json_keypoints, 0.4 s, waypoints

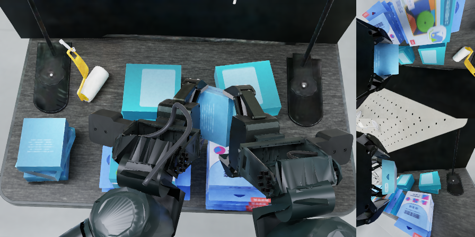R 471 -42 241, 66 36 -66, -71 2 -70, 106. L 506 -3 212, 65 -37 -66, 71 -2 71, 85. Camera 163 29 907, 42 1 -91, 2 -100 0
{"right": {"points": [392.1, -84.8, 320.7, 516.1, -42.6, 285.6, 426.3, -40.6, 197.3]}, "left": {"points": [427.6, 41.6, 291.0, 542.8, -4.2, 249.0, 468.9, -2.3, 174.8]}}

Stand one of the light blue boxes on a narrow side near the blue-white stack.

{"right": {"points": [397.7, -84.4, 318.4, 509.6, -42.2, 271.7, 444.8, -40.8, 207.2]}, "left": {"points": [425.4, 38.8, 291.9, 535.9, -7.1, 245.3, 471.5, -5.5, 180.5]}}
